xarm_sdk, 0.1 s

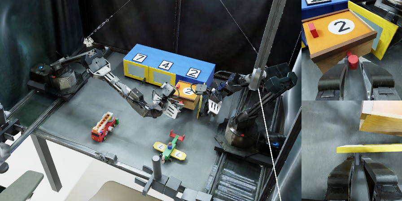R 77 -282 41, -6 45 -89, 99 15 1, 8. L 51 -170 84, 83 -43 -34, -45 -89 3, 18. Camera -963 -468 1076, 67 30 -68, 41 -91 0
right.set_servo_cartesian([76.6, -282.0, 41.1, 179.5, -27.0, 98.9])
right.set_gripper_position(100)
left.set_servo_cartesian([50.5, -169.7, 83.6, 175.1, -69.8, -22.2])
left.set_gripper_position(228)

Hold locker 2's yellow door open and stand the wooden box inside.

right.set_servo_cartesian([76.0, -283.6, 39.3, 179.6, -26.7, 98.9])
right.set_gripper_position(57)
left.set_servo_cartesian([83.1, -167.0, 67.3, 179.0, -69.7, -23.1])
left.set_gripper_position(0)
